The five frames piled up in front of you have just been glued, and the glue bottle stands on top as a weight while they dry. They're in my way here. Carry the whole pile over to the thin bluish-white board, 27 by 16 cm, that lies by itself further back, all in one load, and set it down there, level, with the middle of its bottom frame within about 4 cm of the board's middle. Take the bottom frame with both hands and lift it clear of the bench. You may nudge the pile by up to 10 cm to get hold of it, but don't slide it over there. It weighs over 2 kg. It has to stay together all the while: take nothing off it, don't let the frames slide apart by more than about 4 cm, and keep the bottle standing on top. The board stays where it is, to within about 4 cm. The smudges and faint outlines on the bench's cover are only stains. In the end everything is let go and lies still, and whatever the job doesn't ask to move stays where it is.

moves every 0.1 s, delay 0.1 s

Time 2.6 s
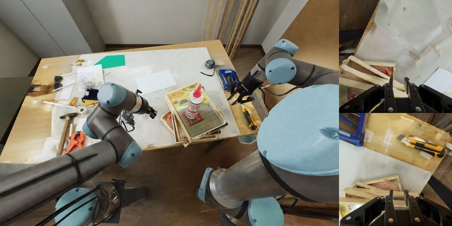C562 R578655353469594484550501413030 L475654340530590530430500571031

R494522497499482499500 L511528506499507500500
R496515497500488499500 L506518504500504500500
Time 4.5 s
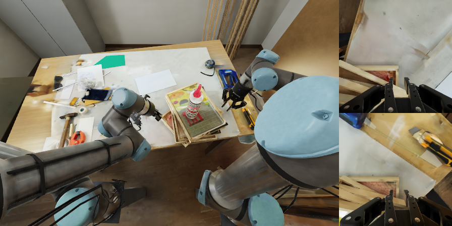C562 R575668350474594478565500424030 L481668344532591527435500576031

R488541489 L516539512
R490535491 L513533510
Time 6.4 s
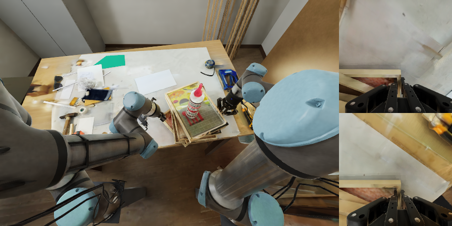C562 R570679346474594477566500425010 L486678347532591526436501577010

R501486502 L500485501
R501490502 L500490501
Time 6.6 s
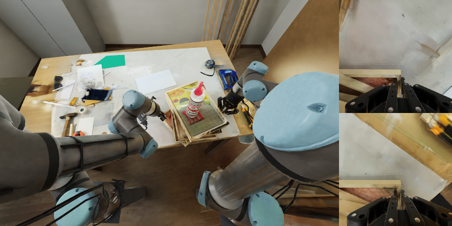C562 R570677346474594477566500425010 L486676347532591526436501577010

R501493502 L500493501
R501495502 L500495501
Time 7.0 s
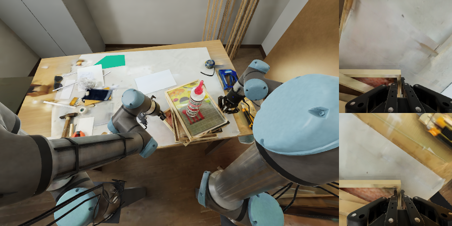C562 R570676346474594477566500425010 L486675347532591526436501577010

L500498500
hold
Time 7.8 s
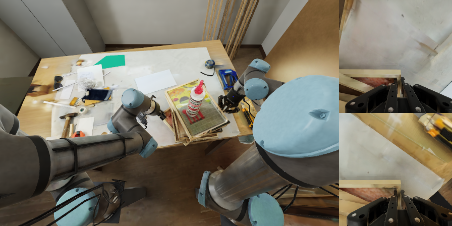C562 R570675347474594478566500425010 L486674347532591526436501577010

R484495519 L483493520
R476494529 L475492529
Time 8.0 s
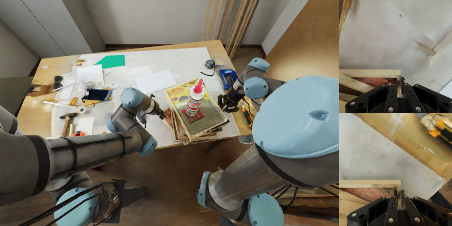C562 R569674348474594478566500424010 L485674349532591526436501577010

R469494536 L468492537
R462495544 L461493545
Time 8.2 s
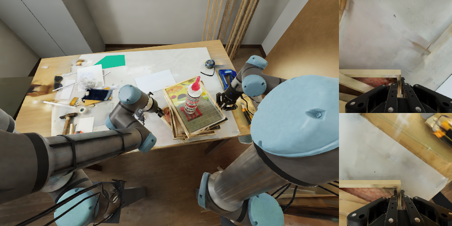C562 R567673351474594478566500425010 L482673352532591526436501577010

R457496550 L456494551
R451498556 L450496557
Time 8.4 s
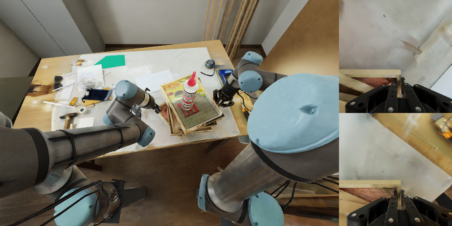C562 R562672356474594478566500424010 L478671357532591526436501577010

R448500561 L446498562
R444502565 L443500566
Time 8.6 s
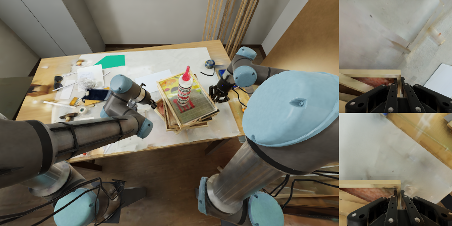C562 R557671363474594478566500424010 L472671364532591526436501577010

R442503568 L440501569
R440503569 L439501570
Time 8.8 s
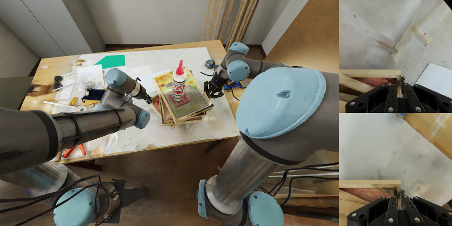C562 R550671371474594478566500424010 L466670371532591526436501577010

R439504570 L438501571
R439504570 L438501571
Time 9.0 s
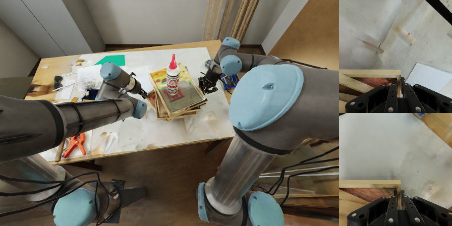C562 R543671379474594478566500425010 L459670380532591526436501577010

R440504569 L439502570
R442504566 L441502567
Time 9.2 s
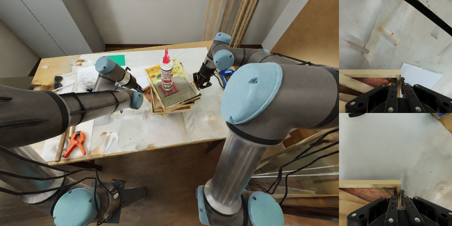C562 R536671388474594478566500425010 L451670389532591526436501577010

R444505564 L443502565
R449506558 L448503560
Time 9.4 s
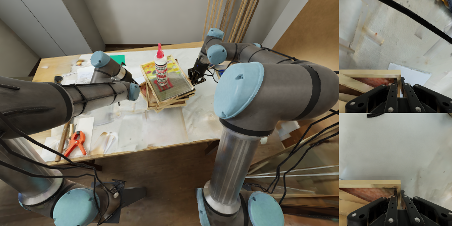C562 R529671396474594478566500425010 L444670397532591526436501577010

R452508554 L451504556
R459513547 L458509548
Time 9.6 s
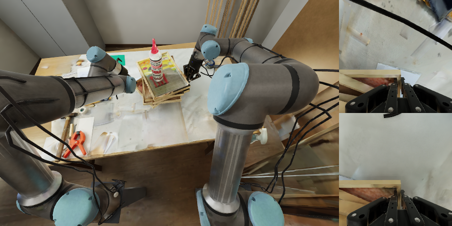C562 R523671404474594478566500425010 L438671404532591526436501577010

R464517541 L463513542
R472522531 L471518532
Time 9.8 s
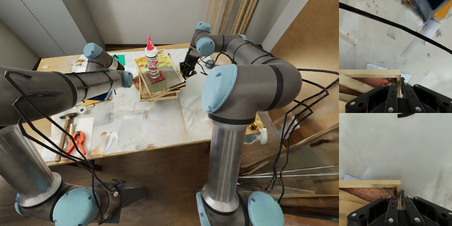C562 R517671410474594478566500424010 L433671411532591526436501577010

R479526523 L478522525
R487527515 L486523516
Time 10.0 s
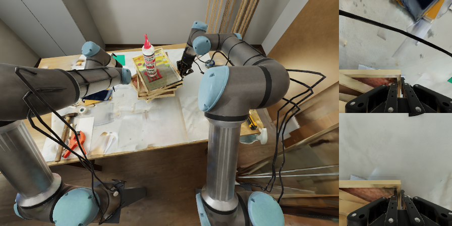C562 R514673414474594478566500425010 L429673415532591526436501577010

R492527508 L491523510
R496525504 L495521505
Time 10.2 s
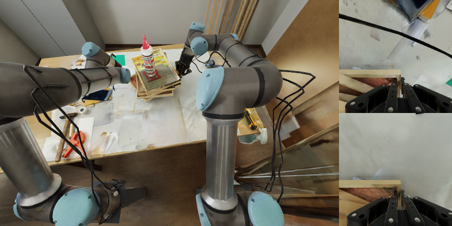C562 R512676416474594478566500424010 L427676417532591526436501577010

R498522502 L497518503
R499519501 L498515502
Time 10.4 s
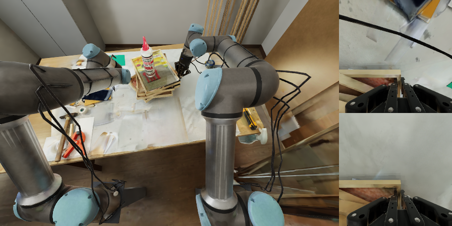C562 R511678417474594478566500425010 L426678418532591526436501577010

R500516500 L499512501
R500513499 L499509500
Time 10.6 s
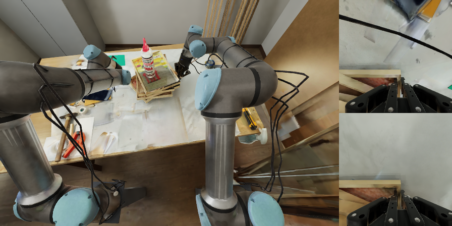C562 R511680418474594478566500425010 L426680418532591526436501577010

R500510499 L499506500
R500509498 L499504500
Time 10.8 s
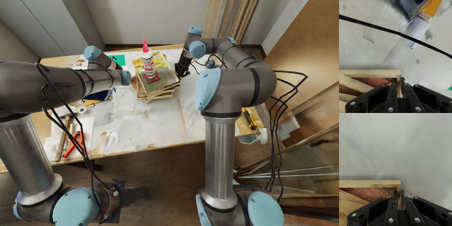C562 R511681418474594478566501425010 L426681418532591526436501577010

R501507498 L499503500
R501506498 L500502500
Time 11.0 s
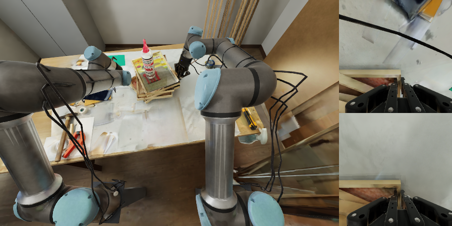C562 R511681418474594478566501424010 L426681418532591526436501577010

R501505499
R501503499
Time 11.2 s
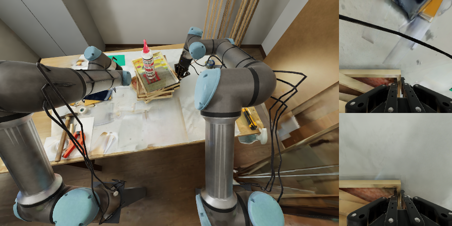C562 R511682417474594478566500424010 L426682418532591526436501577010

R501502500
hold
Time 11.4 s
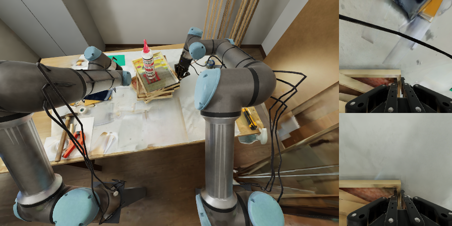C562 R511682417474594478566500424010 L426682418532591526436501577010

hold
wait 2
R501501499500500500520 L500500499500500500521
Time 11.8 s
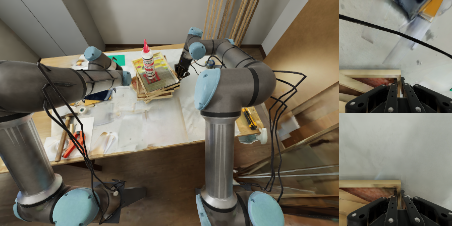C562 R511683417474594478566500424010 L426682418532591526436501577010

R501501500500500500520 L500500499500500500521
R501500500500500500520 L500500499500500500521
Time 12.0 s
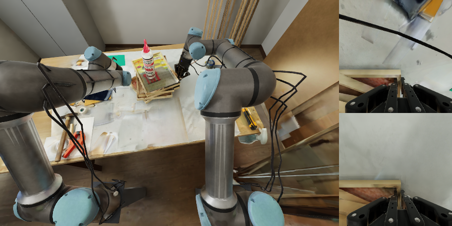C562 R511683417474594478566500424010 L426682418532591526436501577010

R501500500500500500520 L500499499500500500521
R500500500500500500509 L500500500500500500516
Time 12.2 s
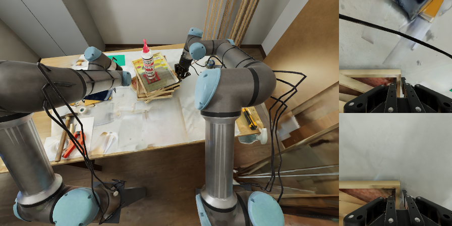C562 R511683417474594478565500424025 L426682418532591526436501576022

hold
hold
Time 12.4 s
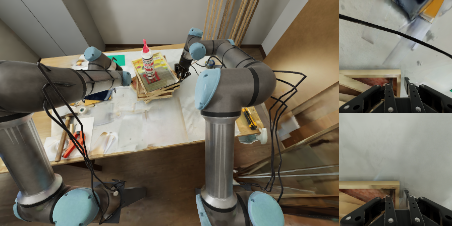C562 R511683417474594478565500424030 L426682418532591526436501576031

hold
R501496501 L499496499
R502493502 L497493498
R506479505 L493480494
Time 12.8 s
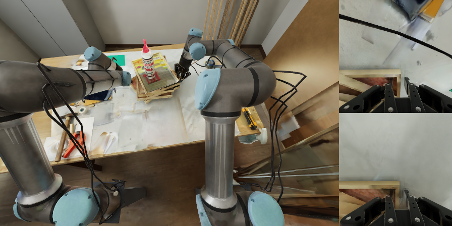C562 R511683417474594478565500424030 L426682418532591526436501576031

R509466508 L488469490
R514448512 L483453486
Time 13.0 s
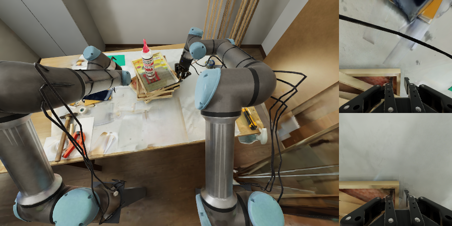C562 R512682417474594477565500424030 L425680417532591527436500576031

R517433516 L479441482
R519426518501500500540 L477435480500500500540
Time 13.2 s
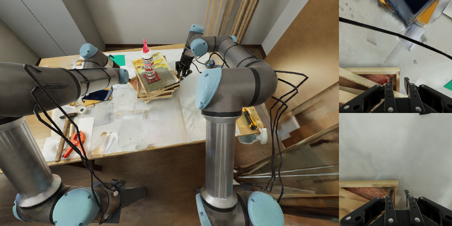C562 R514678419474594477565499424030 L424675416532591527436500576031

R519423518501500500540 L476432479500500500540
R517432515501500500540 L479441481500500500540
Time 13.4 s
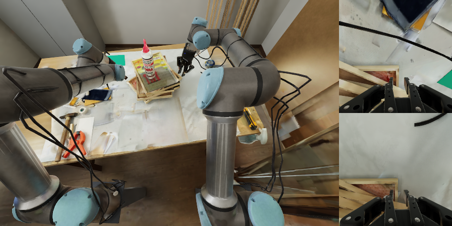C562 R516669421474594477565499424030 L421667414532591527435500576031

R514442513501500500540 L482451484500500500540
R510459509501500500540 L488467489500500500540
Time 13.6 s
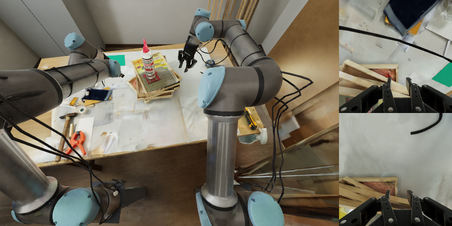C562 R518661423474594477565499424054 L418659412532591527435500576047

R506473505501500500524 L493479493500500500534
R503485503500500500517 L496488497500500500520
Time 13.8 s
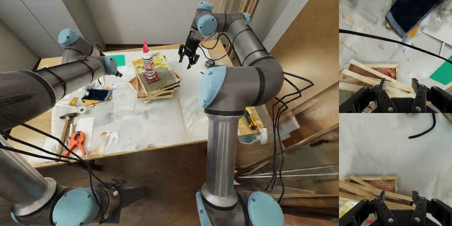C562 R519656424474594478565500424071 L416655410532591527435500576069

R501492501500500500516 L498494499500500500517
R501495501 L499497500500500500512
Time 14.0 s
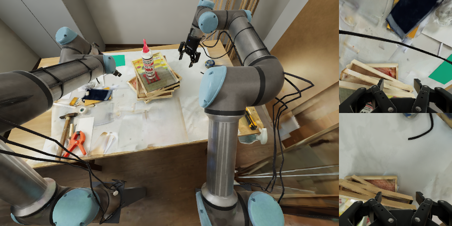C562 R520654424474594478565500424086 L416653409532591527435500576080

R500497501
R500498501
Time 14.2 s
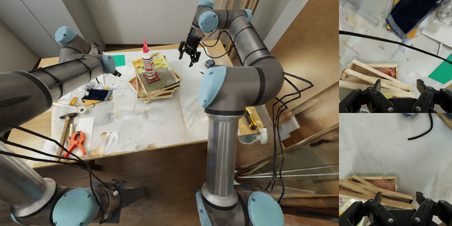C562 R520653424474594478565500424086 L416653409532591527435500576088

hold
hold
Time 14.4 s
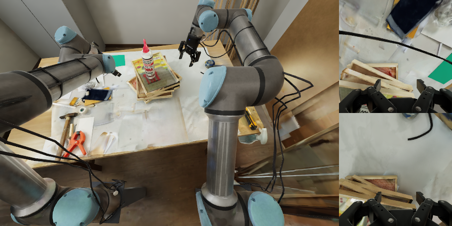C562 R520653425474594478565500424086 L416653409532591527435500576088

hold
hold
